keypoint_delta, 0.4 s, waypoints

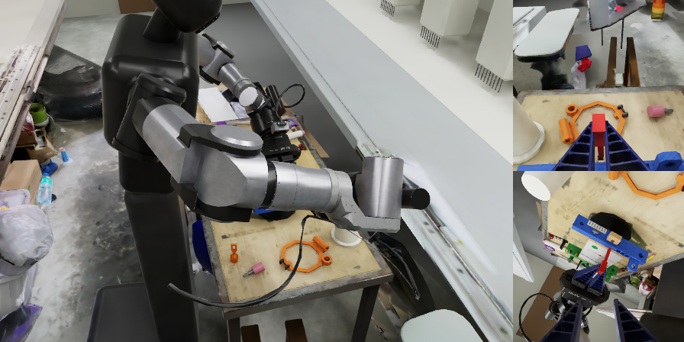R 142 662 756, -16 68 72, -75 39 -53, 30. L 78 745 901, 26 26 -93, -96 -1 -27, 11. Camera 905, 0 62 79, 100 0 0

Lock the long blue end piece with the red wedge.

R500500500504498502497502497 L501507500510498502490498496
